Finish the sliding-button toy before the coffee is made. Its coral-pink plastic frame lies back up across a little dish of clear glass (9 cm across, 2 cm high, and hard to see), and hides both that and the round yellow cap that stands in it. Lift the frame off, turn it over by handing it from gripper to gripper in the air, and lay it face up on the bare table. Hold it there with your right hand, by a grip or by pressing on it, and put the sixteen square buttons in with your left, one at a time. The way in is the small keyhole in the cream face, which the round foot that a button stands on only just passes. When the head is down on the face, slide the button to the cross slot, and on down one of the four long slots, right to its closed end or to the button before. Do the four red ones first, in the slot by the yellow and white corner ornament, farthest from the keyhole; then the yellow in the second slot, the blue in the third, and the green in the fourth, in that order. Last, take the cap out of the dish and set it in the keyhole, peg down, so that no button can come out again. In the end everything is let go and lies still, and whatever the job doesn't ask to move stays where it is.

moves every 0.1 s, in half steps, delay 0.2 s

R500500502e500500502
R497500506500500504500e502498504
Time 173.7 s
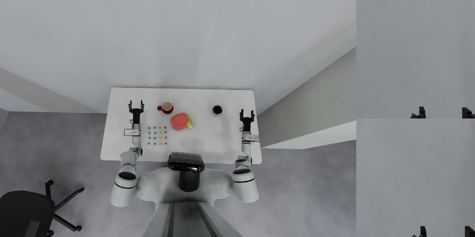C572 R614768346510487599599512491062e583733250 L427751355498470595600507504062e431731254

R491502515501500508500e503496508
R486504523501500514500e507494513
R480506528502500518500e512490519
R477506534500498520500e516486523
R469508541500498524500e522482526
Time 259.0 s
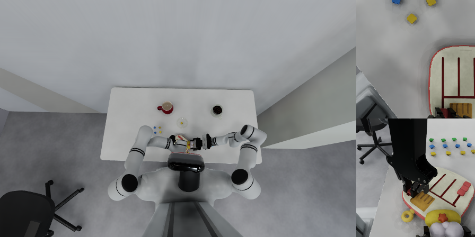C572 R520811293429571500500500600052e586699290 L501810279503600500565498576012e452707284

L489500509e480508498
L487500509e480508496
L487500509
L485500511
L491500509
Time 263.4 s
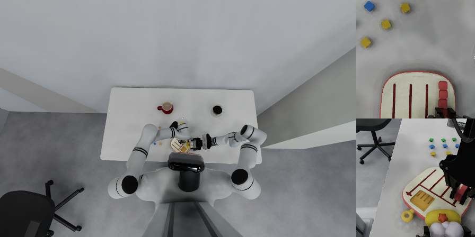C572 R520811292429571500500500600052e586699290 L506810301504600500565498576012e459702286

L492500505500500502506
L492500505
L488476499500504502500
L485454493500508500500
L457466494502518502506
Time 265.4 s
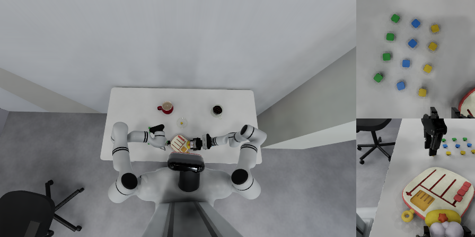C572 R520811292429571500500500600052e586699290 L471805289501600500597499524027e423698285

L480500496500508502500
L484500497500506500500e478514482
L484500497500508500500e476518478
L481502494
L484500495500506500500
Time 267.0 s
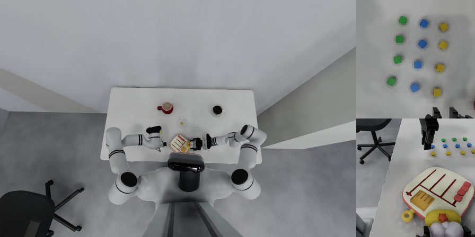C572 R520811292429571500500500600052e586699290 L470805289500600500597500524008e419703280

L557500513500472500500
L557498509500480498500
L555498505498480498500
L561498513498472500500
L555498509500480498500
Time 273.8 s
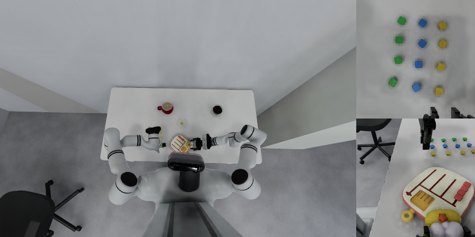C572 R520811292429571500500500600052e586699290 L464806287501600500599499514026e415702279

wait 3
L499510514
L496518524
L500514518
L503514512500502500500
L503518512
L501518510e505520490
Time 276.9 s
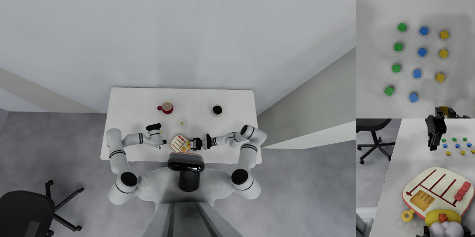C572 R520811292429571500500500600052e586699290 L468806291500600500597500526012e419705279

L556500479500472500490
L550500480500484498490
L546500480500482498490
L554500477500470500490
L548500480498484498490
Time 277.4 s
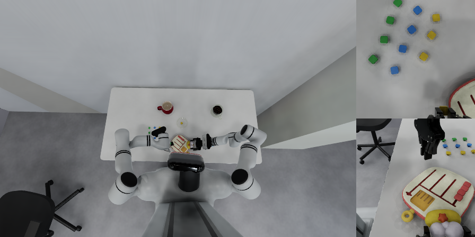C572 R520811292429571500500500600052e586699290 L479805287501600500590499544012e428710279

L548500480498484498490
L552500479500472500490
L548500478500482498490e543502506
L538500481500486498490e537494509
L535500489500482500490
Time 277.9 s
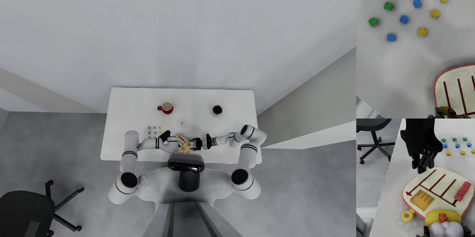C572 R520811292429571500500500600052e586699290 L493805281503600500579498562012e439715279

L537500485500484500490
L531500487500488500490
L517500490e519490508
L512504495500496500490e515486511
L510508499500494500490
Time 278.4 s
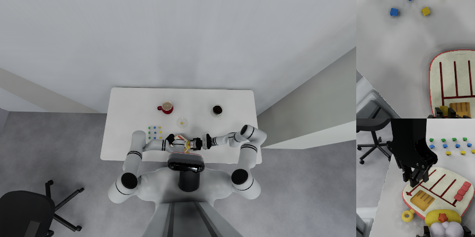C572 R520811292429571500500500600052e586699290 L500805278503600500570498572012e447715279

L510510499500494500490
L511508493500496500490
L512508495500494500490e515488509
L512510495e517484511
L510506499500498500490
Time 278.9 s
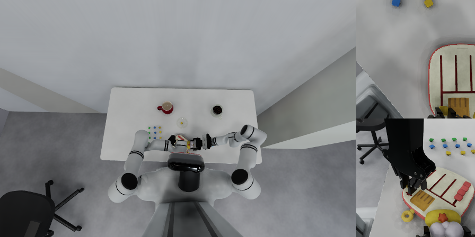C572 R520811292429571500500500600052e586699290 L503807277503600500565498576013e450714280

L502504500
hold
hold
hold
L500502498
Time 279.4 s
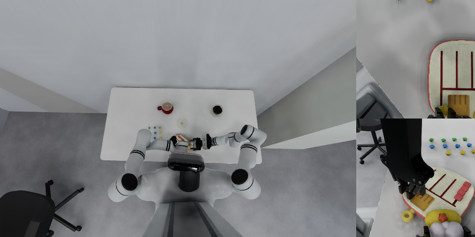C572 R520811292429571500500500600052e586699290 L504808277503600500565498576013e452712281

L500504496
L500504498
L500504500
L500504500e507486509
L500504500e507484511
L500502502
L500504502
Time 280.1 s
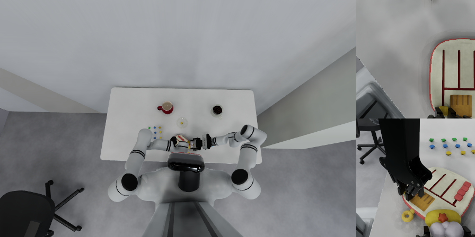C572 R520811292429571500500500600052e586699290 L504809276503600500565498576013e453712281

L500506500
L500508500
L500506500
L500504500
L500504500
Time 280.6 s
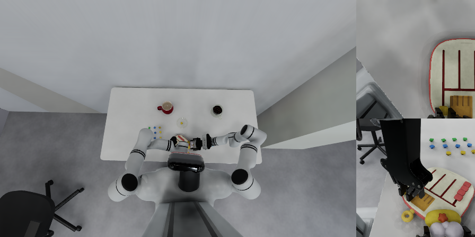C572 R520811292429571500500500600052e586699290 L504810277503600500565498576012e452711282

L500504500
L500504500
L500504500
L500504500
L500504500
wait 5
L494500505
L489498509
L481498516
L479498518
L485500513
L489500509
L489500509
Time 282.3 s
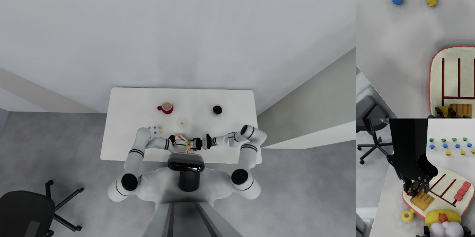C572 R520811292429571500500500600052e586699290 L501810279503600500565498576012e450710282

L487500511
L485500511
L485500511
L491500507
L496500502
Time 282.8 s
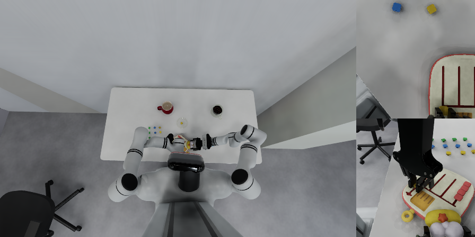C572 R520811292429571500500500600052e586699290 L498810281503600500565498576012e448710283

hold
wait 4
L505500506
L511498509
L520498518
L524498522
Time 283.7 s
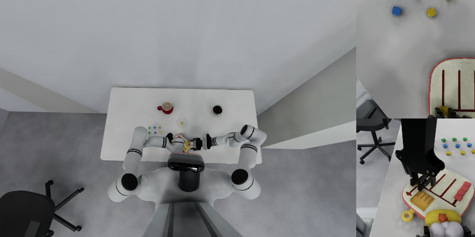C572 R520811292429571500500500600052e586699290 L498810283503600500565498576012e448709283

L524500522
L522500520
L517500515e523484506
L515498511e521484508
L513498513
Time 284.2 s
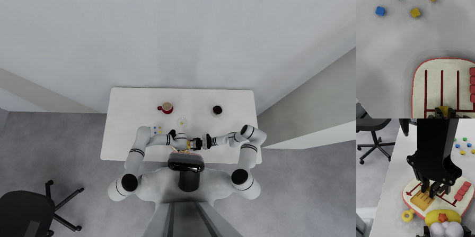C572 R520811292429571500500500600052e586699290 L503810288503600500565498576012e452708284

L513498511
L513500509
L513500509
L513500509
L510500503e512488505
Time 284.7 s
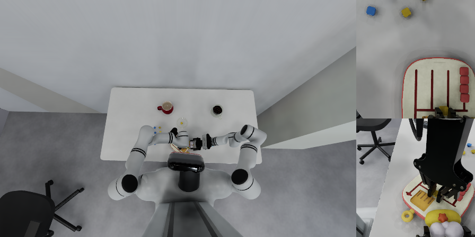C572 R520811293429571500500500600052e586699290 L505810291503600500565498576013e456706284

L506500499e508488505
hold
hold
hold
L496498504
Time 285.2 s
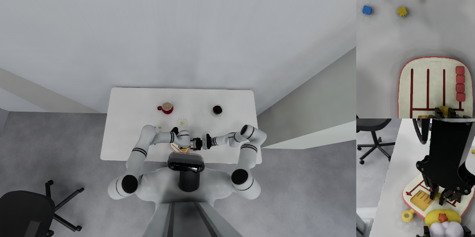C572 R520811292429571500500500600052e586699290 L506810292503600500565498576013e457704285

L491498511
L479500518
L474502522
L470502525
L470502525
L468502525
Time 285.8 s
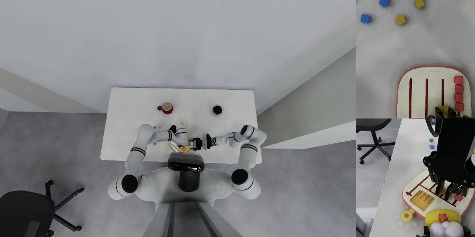C572 R520811292429571500500500600052e586699290 L502810295504600500565498576013e453704286

L468502525
L468500527
L468500527
L478500520
L487500511
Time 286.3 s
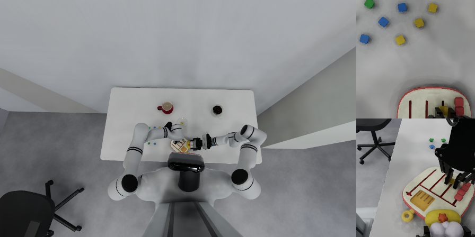C572 R520811292429571500500500600052e586699290 L495810301504600500565498576013e449703287

L494500505
L494500505
L494500505502500502514
L494500503502500502509
L494500503500500502505
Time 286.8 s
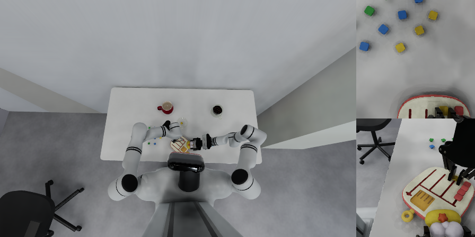C572 R520811292429571500500500600052e586699290 L494810302504600500565498576014e447703287

L496498500
L494478501500496500500
L492456501500494500500
L466468507500482502507
L449486509500470502507
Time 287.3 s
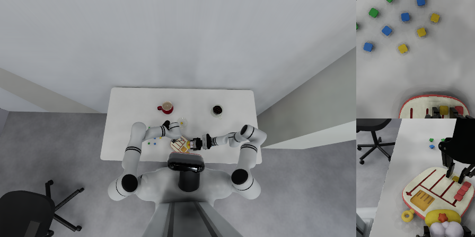C572 R520811292429571500500500600052e586699290 L493806302503600500563498578021e444702288

L438500505500466504505
L438504505500466504500
L462502503500482502500
L466502503500484502500
L466502501500478500500
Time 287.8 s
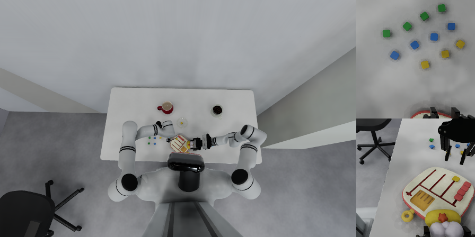C572 R520811292429571500500500600052e586699290 L481805304501600500541499591027e436700288

L462504503498480502500
L478502504500488502500
L484500501500488500500
L482500500500490500500
L482502502500490500500
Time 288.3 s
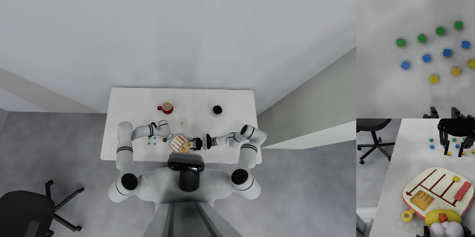C572 R520811292429571500500500600052e586699290 L474805304501600500527499596027e431700287

L486502501500492500500
L486500503500490500500
L486500503500490500500
L486500501500492500500
L492500499
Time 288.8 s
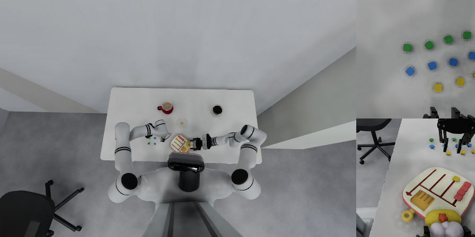C572 R520811292429571500500500600052e586699290 L470806305500600500518500598027e428700286

hold
hold
hold
L490508503
L478518506
L478514504
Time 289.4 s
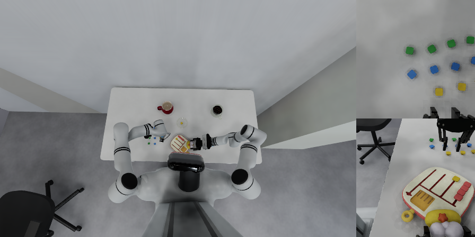C572 R520811292429571500500500600052e586699290 L469806304501600500517500599027e426700285

L484514501
L486518503
L484520501
L492516499
L496514496
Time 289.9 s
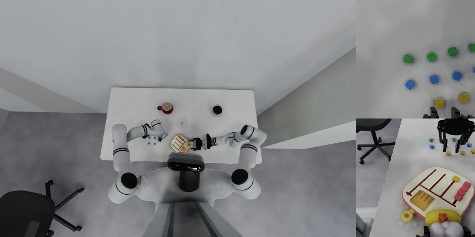C572 R520811292429571500500500600052e586699290 L464810306500600501516499599027e424701284

L498514496
L500516496
L500516498
L500510498
L502506496
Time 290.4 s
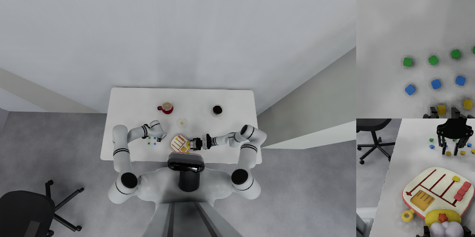C572 R520811292429571500500500600052e586699290 L463813306501600501516499599027e425703283

L502502496
L502502496
hold
L500502498498500502480
L502502498498500502480
L502500500500502500489
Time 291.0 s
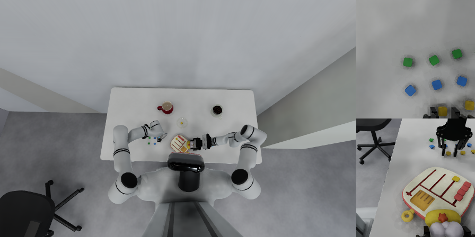C572 R520811292429571500500500600052e586699290 L463814306500600500516500599019e425704283

hold
hold
hold
L498474502
L500450500
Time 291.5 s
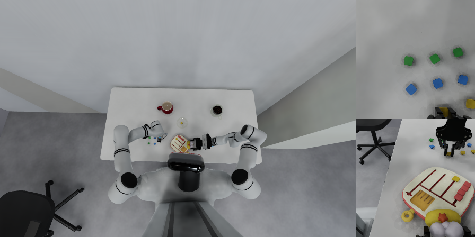C572 R520811292429571500500500600052e586699290 L464814305500600500517500599012e425703283

L525454488500508500490
L546472470500518500490
L557482463500522498490
L559490459500522498490
L561496459502522498490
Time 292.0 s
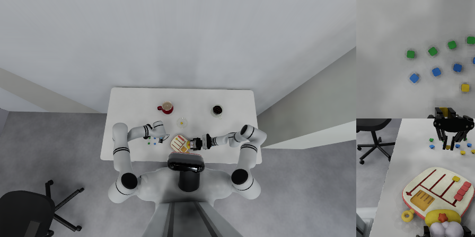C572 R520811292429571500500500600052e586699290 L470805300500600500526500597012e427700286

L566500454500524496490
L542500470500516498490
L540500470500514498490
L549500464500518500490
L568500452500524498490
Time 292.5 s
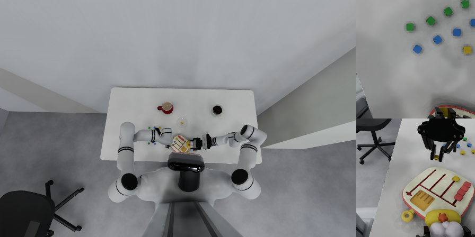C572 R520811292429571500500500600052e586699290 L482805293501600501541499591012e435702287

L543500468500516498490e530520493
L539500468500514498490e527518492
L541502468500516500490
L549500464498516498490
L536500473500514498490
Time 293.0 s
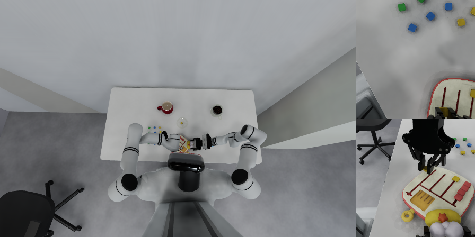C572 R520811292429571500500500600052e586699290 L494805284502600501554498584012e443704286

L528500477500510500490
L523504482500508500490
L519508484500506498490
L515510489500506498490
L515508491
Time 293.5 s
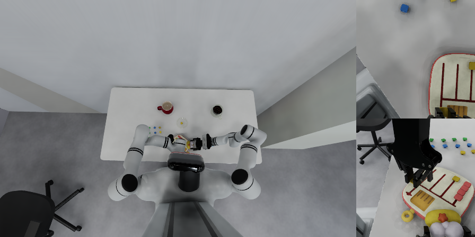C572 R520811292429571500500500600052e586699290 L500806279503600501561498579012e450706285

L513508491500504500490
L513508491
L515506489500506500490
L511504491
L508502495
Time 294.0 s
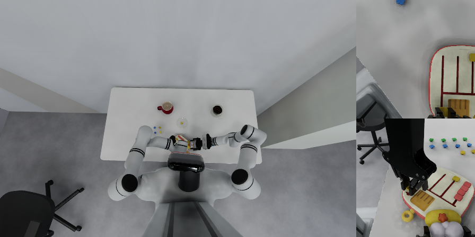C572 R520811292429571500500500600052e586699290 L503808278503600501564498577012e453707284

hold
hold
L504500498
L504500498
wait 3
L500502500
L500504498
L498506498
L498506498
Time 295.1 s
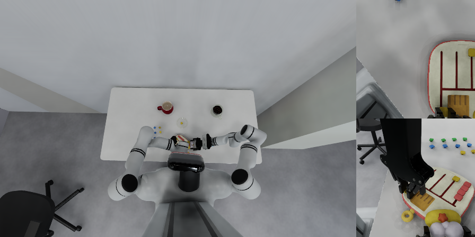C572 R520811292429571500500500600052e586699290 L504808277503600501565498576012e454707284

L498504500
L500504498
L500506498
L500506498
L500506500
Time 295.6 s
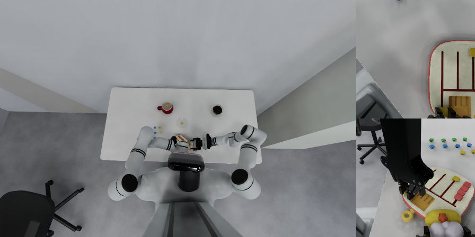C572 R520811292429571500500500600052e586699290 L504809277503600501565498576012e454708283

L500508500
L498506498
L498504498
L498504498
L498504498
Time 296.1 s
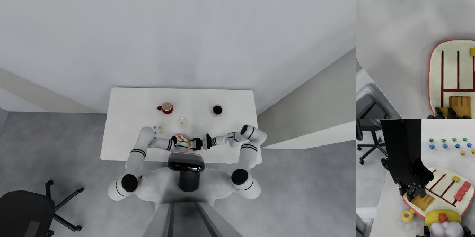C572 R520811292429571500500500600052e586699290 L504810277503600500565497576013e454708283

L498504498
L498504498
L498504498
L498504498
L498504498
L498504498
L498504498
L498504498
L498504498
L492500503
L487498507
L479498514
L479500516
L483500514
L487500509
L487500509
L485500511
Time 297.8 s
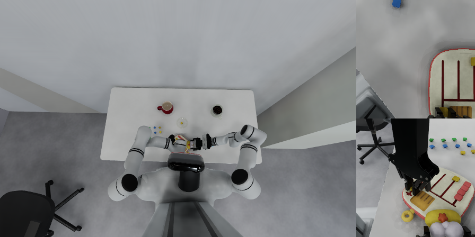C572 R520811292429571500500500600052e586699290 L501810280503600500565498576013e451707284

L487500511
L487500511
L491500507e484506495
L492500505e488508495
hold
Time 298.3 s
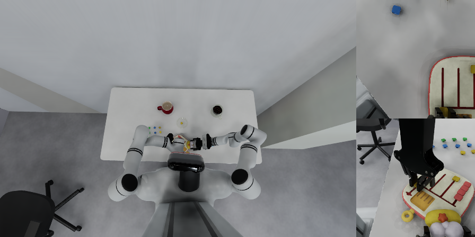C572 R520811292429571500500500600052e586699290 L498810282503600500565498576013e448707285

hold
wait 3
L504500504
L509500509
L518500517
L524500520
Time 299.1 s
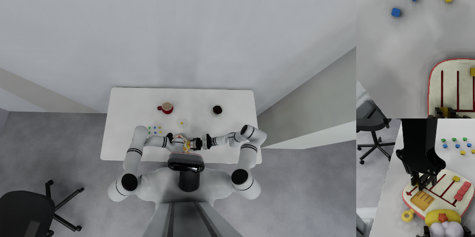C572 R520811292429571500500500600052e586699290 L498810283503600501565498576013e448708284

L524500522
L522500518
L515500513
L515500509
L513500509
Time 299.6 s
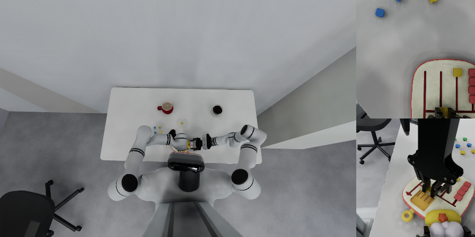C572 R520811292429571500500500600052e586699290 L503810289503600501565498576013e453706284

L513500509e513486507
L511500509e513484507
L513498511
L513500511
L508500503
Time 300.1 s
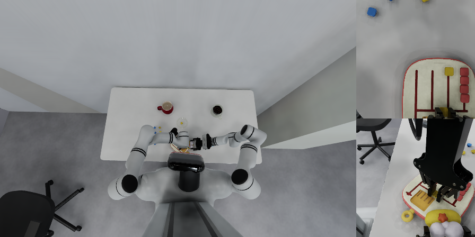C572 R520811292429571500500500600052e586699290 L505810291503600501565498576013e456705285

L504500498
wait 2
L496500502
L491502507
L481502518
L472502525
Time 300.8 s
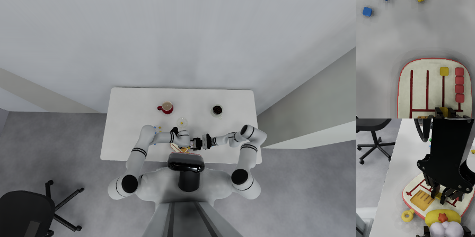C572 R520811292429571500500500600052e586699290 L505810292503600500565498576013e456705285

L468502527
L468502527
L470500525
L470500527
L478502520
